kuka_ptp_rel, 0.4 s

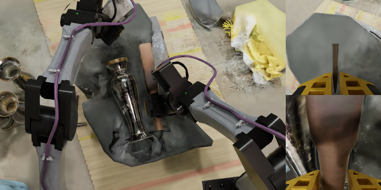R joints 31 97 49 -24 -14 28, 264 -44 331, 13 36 -92, 10 -93 -35, 28. L joints -17 135 110 -39 18 34, 514 41 363, 30 -41 -86, -82 -57 -2, 4. Camera 53 21 1357, 24 -3 -97, -12 -99 0

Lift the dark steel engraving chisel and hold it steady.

R: PTP_REL {A1 0.46, A2 2.73, A3 -0.81, A4 3.86, A5 0.15, A6 0.92}
R: GRIP(0.0)
L: PTP_REL {A1 -0.35, A2 1.62, A3 -0.76, A4 1.65, A5 -0.71, A6 -0.26}
L: GRIP(0.0)
